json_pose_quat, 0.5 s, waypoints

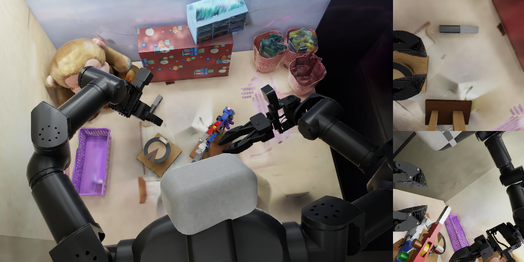R 324 -88 259, -31 93 -19, 82 17 -54, 35. L 499 140 107, -1 -36 -93, -58 -76 29, 33. Camera 6 15 1266, 35 -2 -93, -10 -99 -2
{"right": {"position": [0.324, -0.088, 0.259], "rotation": [0.602, -0.612, -0.469, -0.208], "gripper": 0.035}, "left": {"position": [0.499, 0.140, 0.107], "rotation": [0.174, 0.936, -0.301, 0.052], "gripper": 0.033}}

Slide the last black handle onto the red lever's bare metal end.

{"right": {"position": [0.334, -0.082, 0.269], "rotation": [0.564, -0.575, -0.559, -0.198], "gripper": 0.034}, "left": {"position": [0.547, 0.166, 0.075], "rotation": [0.100, 0.937, -0.319, 0.104], "gripper": 0.034}}
